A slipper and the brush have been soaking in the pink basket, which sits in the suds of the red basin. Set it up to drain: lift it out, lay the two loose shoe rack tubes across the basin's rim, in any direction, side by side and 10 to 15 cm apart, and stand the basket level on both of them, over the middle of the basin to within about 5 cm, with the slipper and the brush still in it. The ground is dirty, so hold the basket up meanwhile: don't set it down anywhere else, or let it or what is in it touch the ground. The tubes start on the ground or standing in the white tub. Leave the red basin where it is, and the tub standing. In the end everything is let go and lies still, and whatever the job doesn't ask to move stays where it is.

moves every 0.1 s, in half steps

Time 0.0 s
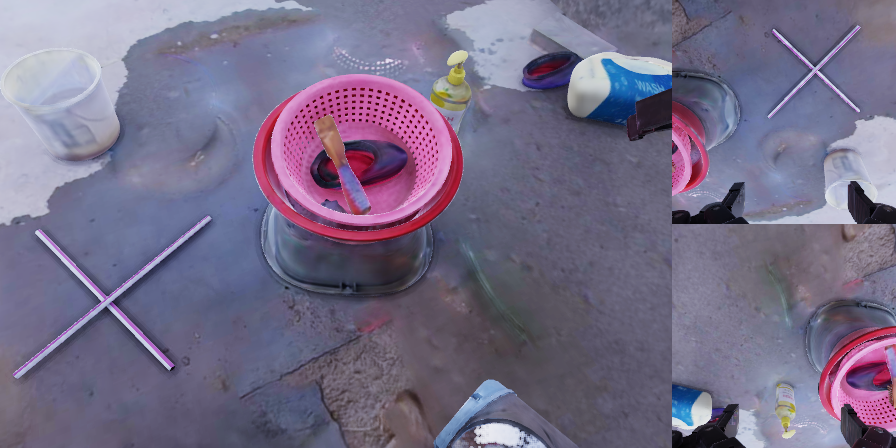C559 R591584332496588547400499494088 L407582324500587549400501498088

R497506507498498502460 L496512501498502500473
R492510514497496505460 L494526501496504501473
R483524530493494507460 L487556505493510503473
R476534543490490512490 L481582506491514504490
R465546564485486517460 L471620508485522505480
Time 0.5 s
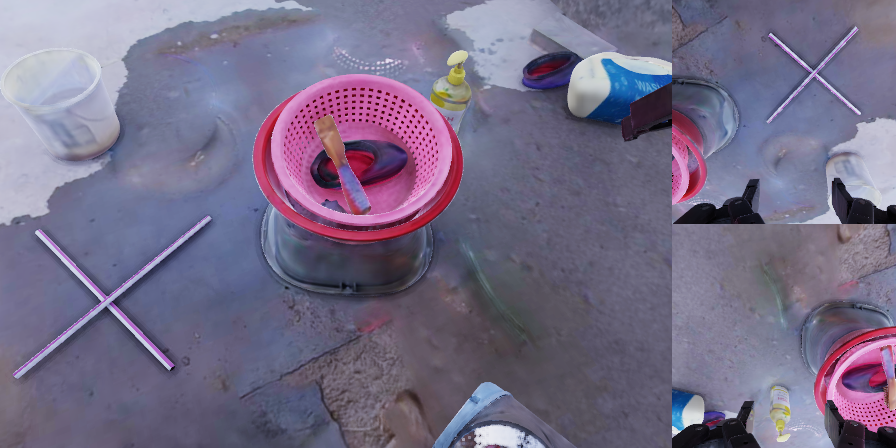C559 R589587335492589545400496491056 L406587325501588547400500502063

R458560577482482522472 L463650509481528508500
R447574596477478527487 L455678511477532508500
R439586609473474532489 L451696511475536509500
R433594621472472534492 L447706512473538509500
R430598625470470536500 L445712512473538509500
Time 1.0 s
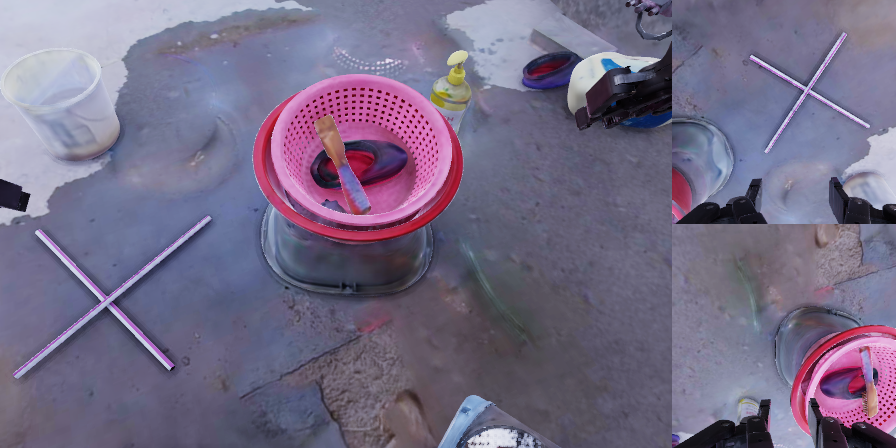C559 R581598349475591532404480481036 L400613327504593536402497518061

R427602628470470536500 L445714512473538509500
R427602630468470537500 L445716510473540509500
R425604630468468537500 L445718510473540509500
R425604630468468537500 L445718510473540509500
R427604630468468537500 L445718509473540509500
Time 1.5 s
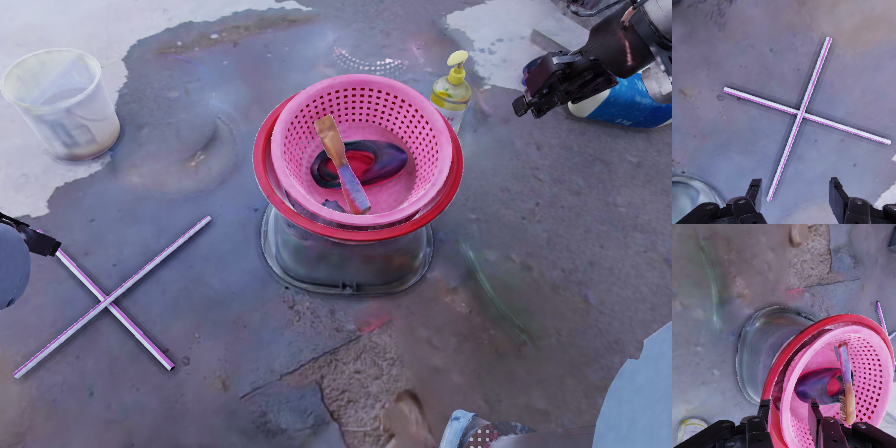C559 R571613369454588511414459471036 L392646329505598521408496539061

R427604630468470537500 L445718509471540510500
R432598623470472536500 L447714508473538509500
R435594616472472534500 L447708508474538511500
R442582603475476529500 L453688509475534509500
R450572589479478526500 L457668508479530508500
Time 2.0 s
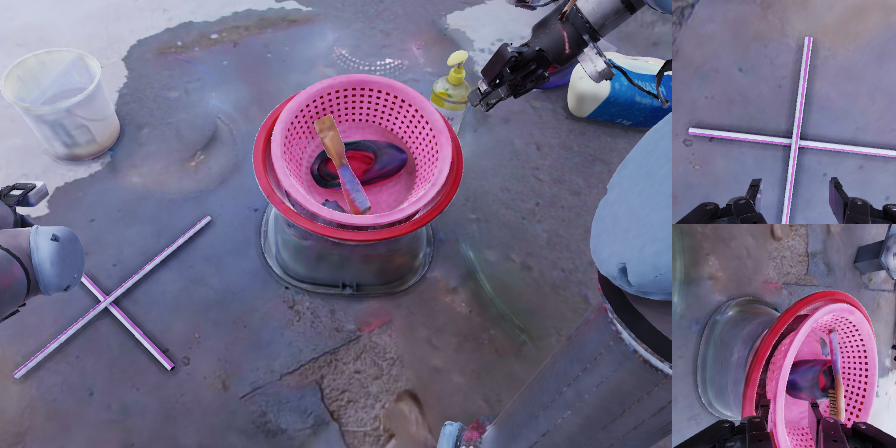C559 R561628386439579490427440467036 L384677330502600507418498557061

R460556569483484519500 L466632504483524507500
R469542553489488516500 L472604505487518505500
R480528534492492510500 L480566504493512503500
R488516523495496507500 L489540504494508503500
R494508513 L493522503
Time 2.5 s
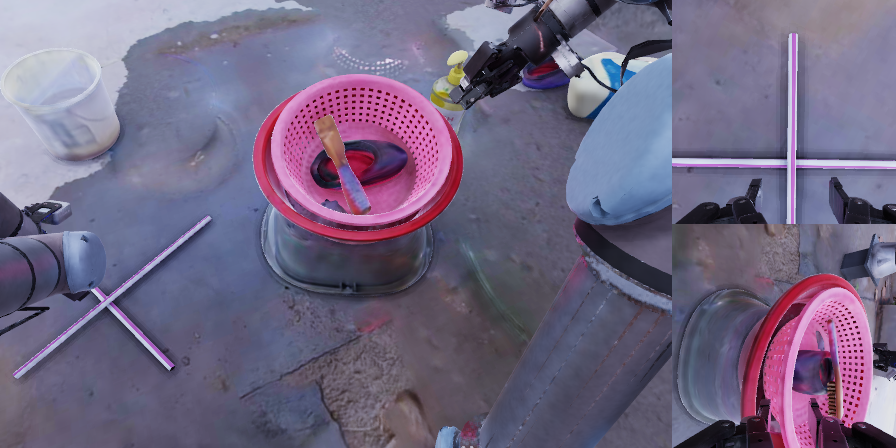C559 R557634394434573482434432467036 L381691331500600500423500564061

R497504507 L496510503
R499502504 L496504503
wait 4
R493506497 L505510507
R486510492498500498500 L510522512
R471526485 L524548528
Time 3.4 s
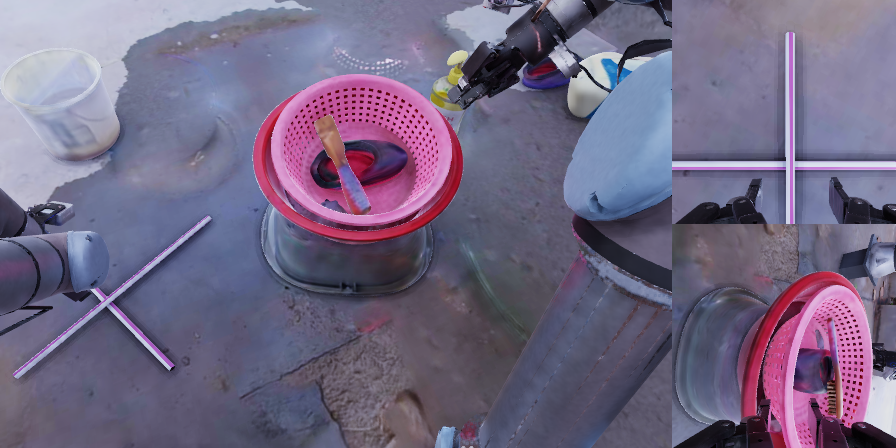C559 R556635394433572481435431467036 L380693332500600499424500565061

R457540476495500497500 L536572540
R450548475 L544604551
R446552474 L552628557
R451550477 L544632549
R454544482 L535628536
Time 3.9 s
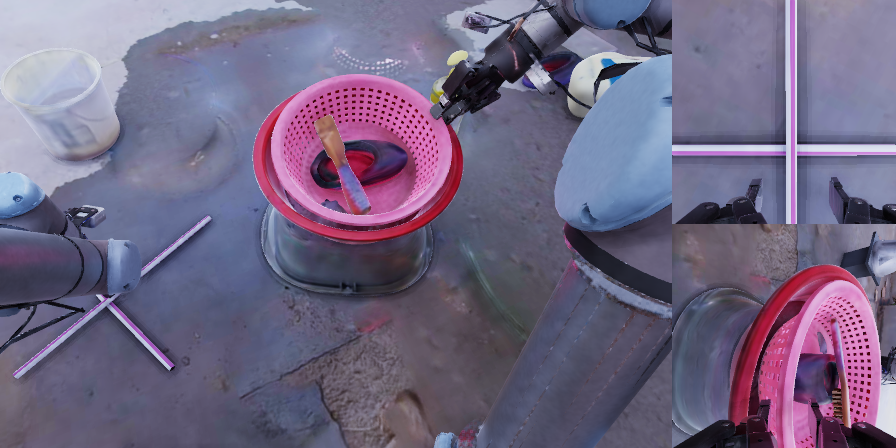C559 R549642391434573480434432468036 L386708339500600499424500565061

R462538485 L523606522
R467532488 L514584512
R478522492 L507556507
R485512495 L505534503
R491506496 L502518502
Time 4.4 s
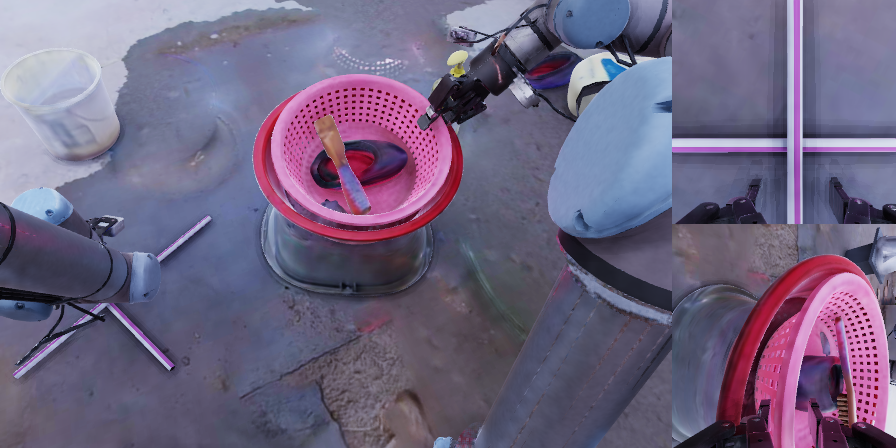C559 R544646390434573480434432468036 L389720341500600499424500565061

R495502497 L502508500
hold
hold
hold
hold
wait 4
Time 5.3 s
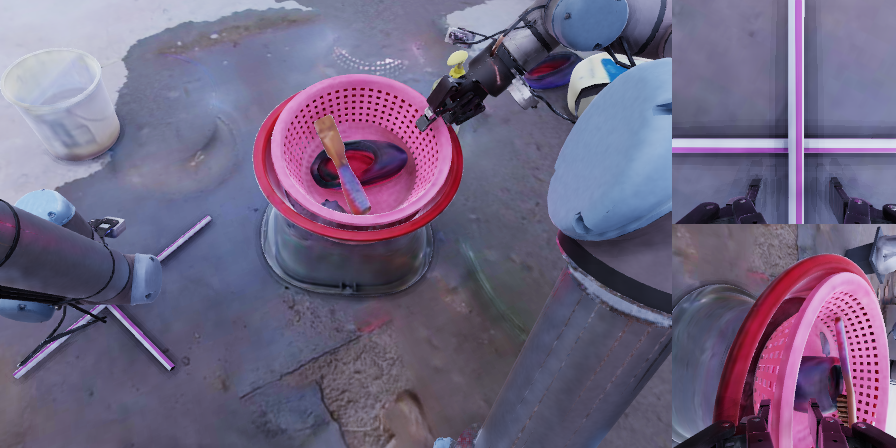C559 R544646389434573480434432468036 L389721341500600499424500565061

hold
R500500500498500500464 L500500502502500500460
R500502500498500500464 L500502502502500500460
R500502500498500500464 L500502502502500500460
L498504502
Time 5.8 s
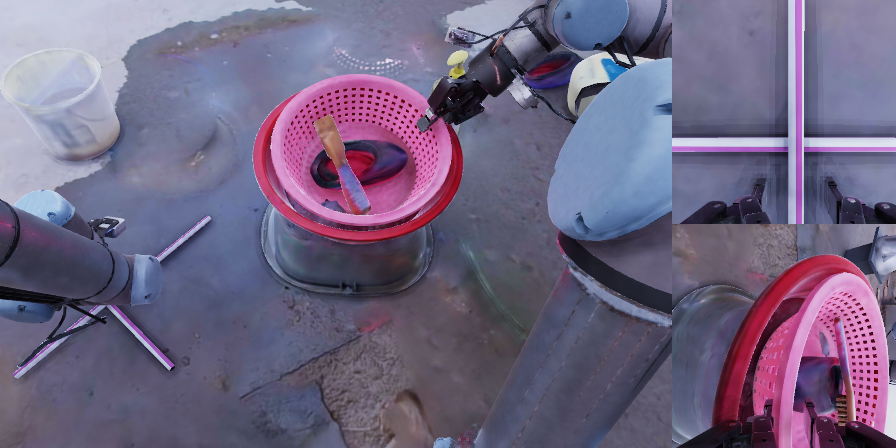C559 R544646389434573480434432469022 L389721341500600500424500565045

R500502502500500500472 L498504500500500500460
R498502502500500500483 L498504498500500500463
R500502502500500500488 L500504498498500500478
R500502502500500500491 L498502500500500500480
R500500502500500500493 L498502500500500500483
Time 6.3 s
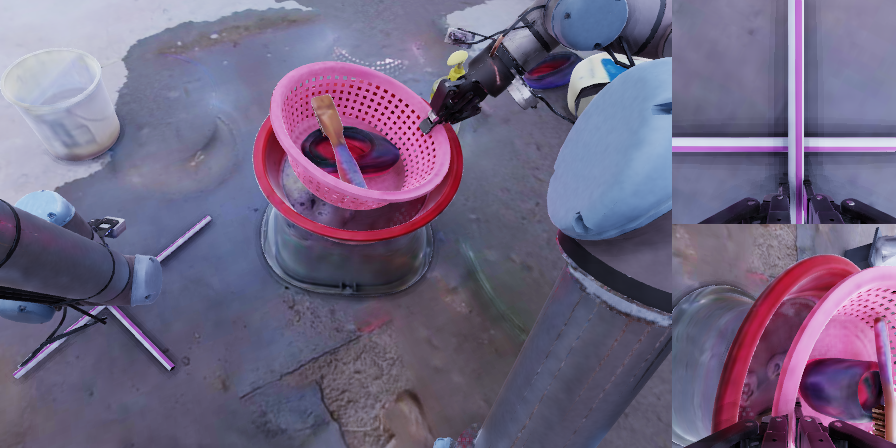C559 R544647389434573479434432469007 L389721341500600500424500565013

R500500502500500500493 L498502500500500500487
R500500502500500500493 L498502500500500500488
R502494498500502498493 L502490500500498500488
R501486496499504496493 L504478501
R504468489500510492493 L511448504500494500490
R507450484502514487493 L517418505500492500490
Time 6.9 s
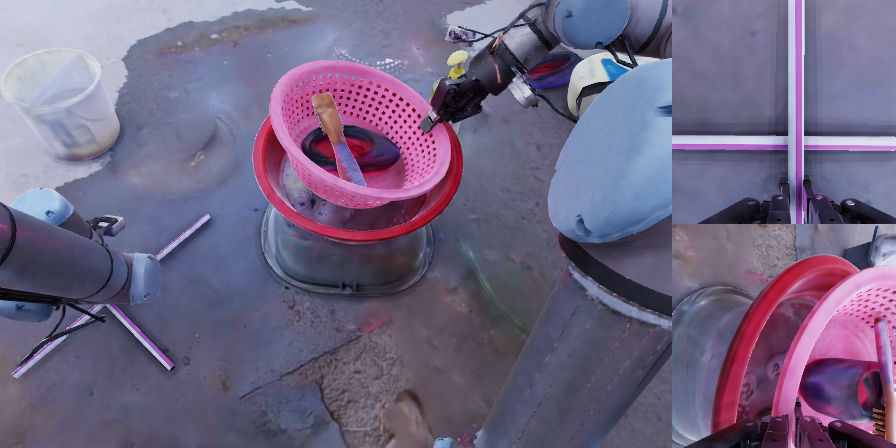C559 R544645389435574480432433470007 L389719341500600500423500564013

R512426477503520481493 L528380507500488500490
R515408471501526475493 L534350510500484500490
R527386468502536469493 L543322510500480500490
R539368468501542465493 L547304511502478500490
R570364485501550465493 L551292513502478500490
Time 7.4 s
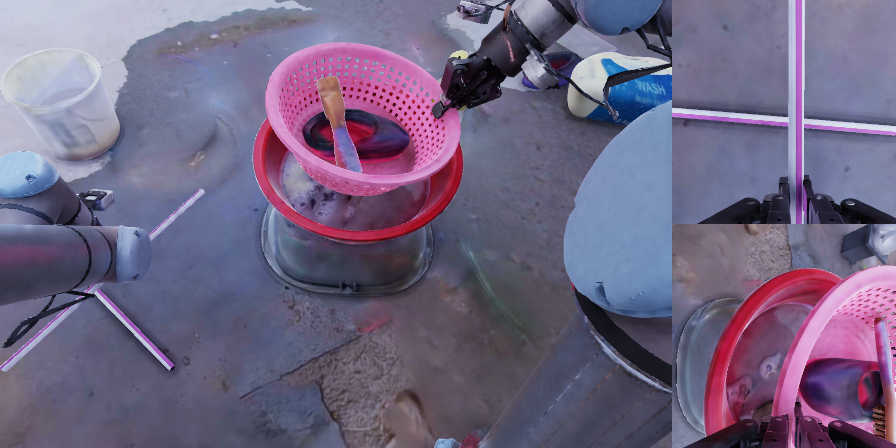C559 R547631385443582490420442481007 L394696343500600500418500557013

R598364502501554465493 L553286512502478500490
R630394532501554471493 L562286515502476498490
R654418560502550479493 L568286517502476498490
R668448580502546487493 L585294520502474500490
R677468595500540492494 L599300526502472500490
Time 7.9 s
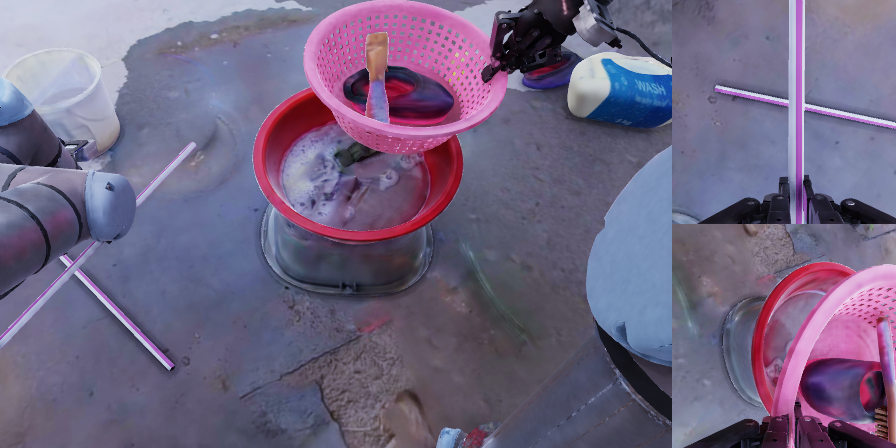C559 R566616390454589504411454503006 L404665346500600501411500546013

R680486602499538496494 L620314530502472500490
R683494606500536498494 L635326535502470500490
R683498606500534500495 L654348540502470500490
R683500608500534500495 L669366545502470500490
R679500604500534500495 L684392548502470500490
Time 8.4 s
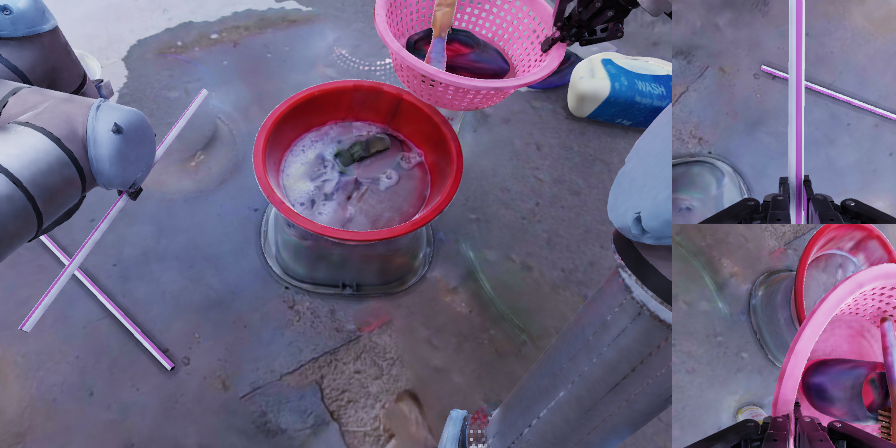C559 R593615406457589512413455519005 L424641352500600502405500532013

R674500603500532500495 L695412552502472500490
R660500594500530500495 L704438555502472500490
R649500586500528500495 L710458556500474500490
R626502574500524500495 L714478557500474500490
R608502563500520500495 L717492558500476500490
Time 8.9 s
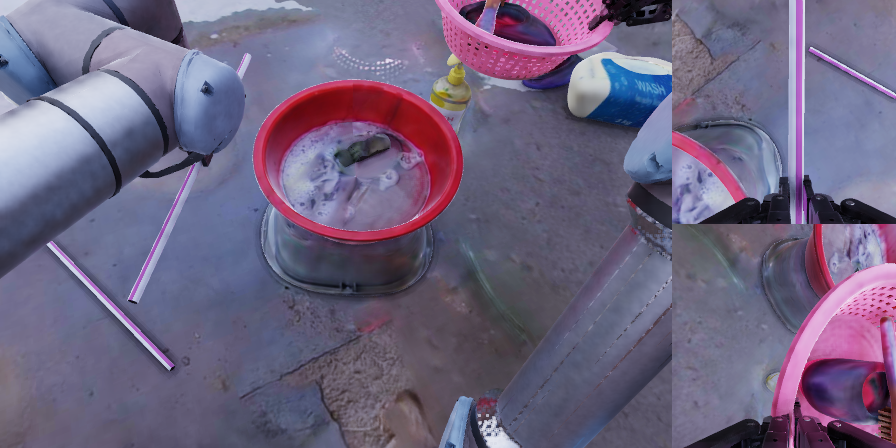C559 R616615420459589518417455532005 L455631360500600503402500518013

R585502549500516500495 L717500558502476500490
R566500538500512500495 L717506558502476500490
R543500524500508500495 L717510558502476500490
R527500515 L717512558502476500490
R516500507 L717512558502476500490
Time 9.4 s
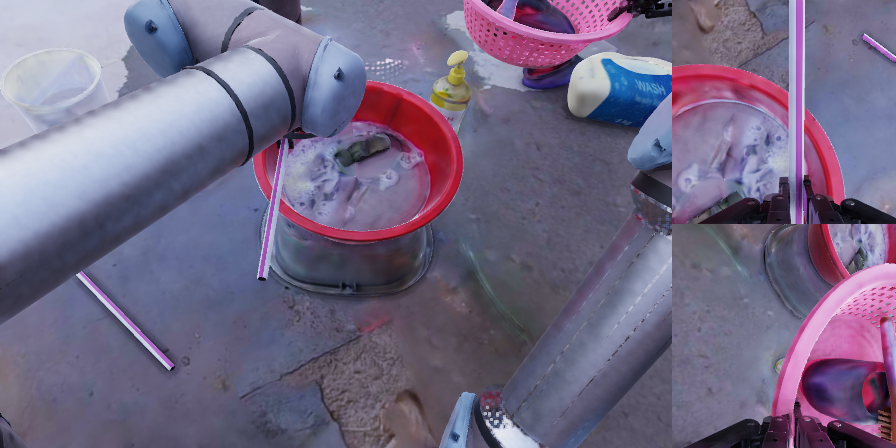C559 R625615425460589520419455537005 L487632369500600504400500506013

R509500504 L719512558500476500490
R504500501 L712516555500478500490
L706520554500480500490
L678532548500484500490
L654540540500486500490
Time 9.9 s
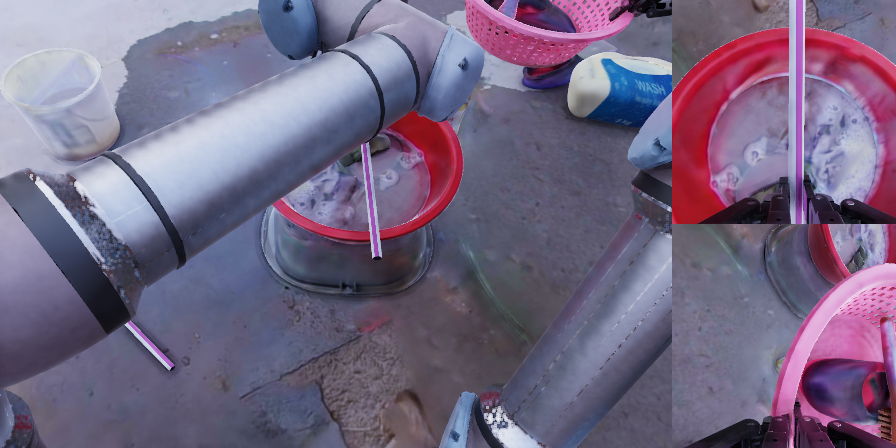C559 R625615426460589521419455538005 L517635378500600504400500495013

L615544529500490500490
L583542521500494500490
L551532513
L530522507
L517512503
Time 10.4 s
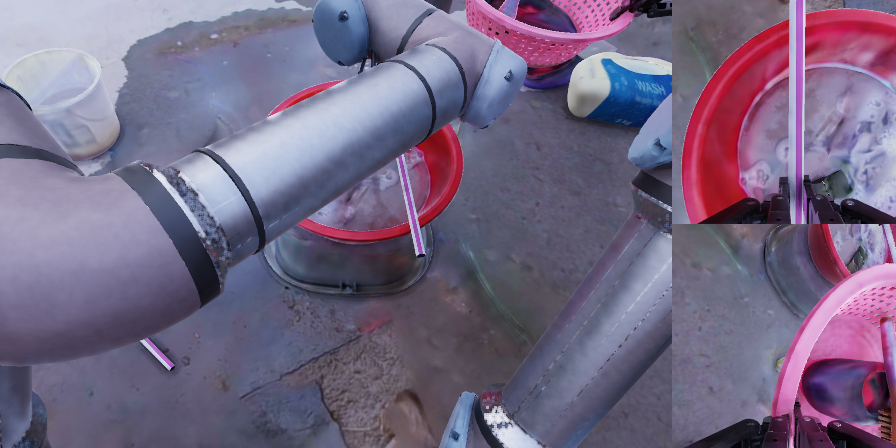C559 R625615426460589521419455538005 L529640381500600504400500491013

L509506502
L506502501
hold
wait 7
L498510498
L498520498
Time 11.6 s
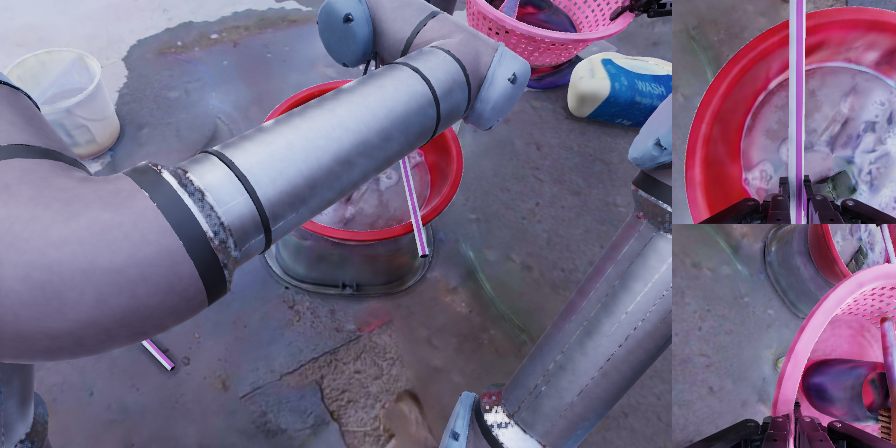C559 R625615426460589521419455538005 L530641381500600504400500491013

L498538498
L498554498
L498554500
L498550500
L498536500
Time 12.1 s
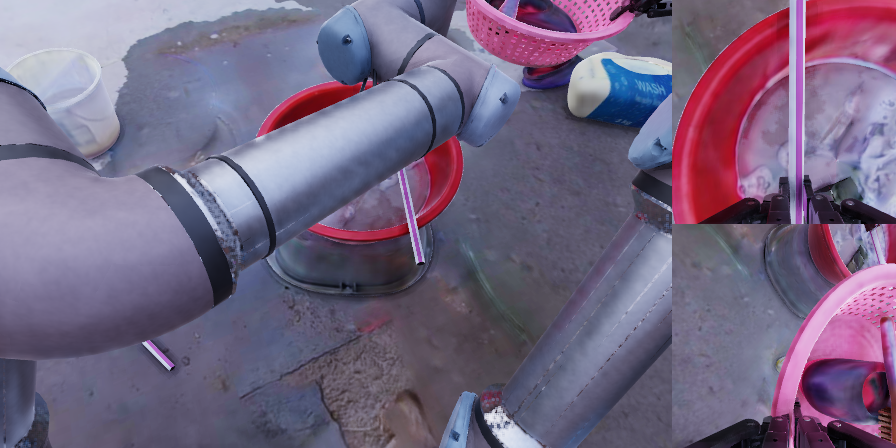C559 R625615426460589521419455538005 L530647381500600504400500491013

L498522500
L498512500
L498506500
L498504500
hold
